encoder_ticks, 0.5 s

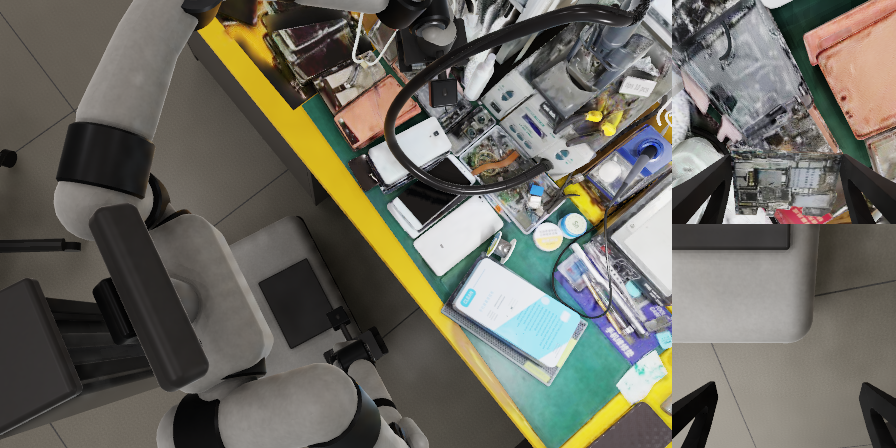R joints -21 36 -95 -76 5 35 -5, 197 -176 -381, 0 1 -100, 100 0 0, 89. L joints -89 43 -90 -79 7 5 -68, 533 224 68, 2 6 -100, -94 35 0, 67. Torso joints 442. Base. Camera 182 -107 958, 9 17 -98, 89 -46 0
1805,2457,965,1188,2104,2442,1997,89,1036,2542,1029,1148,2125,2103,1278,67,442,0,0,2048

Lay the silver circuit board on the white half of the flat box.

1805,2457,965,1188,2104,2442,1997,89,953,2626,1029,1100,2147,2050,1219,63,442,0,0,2047
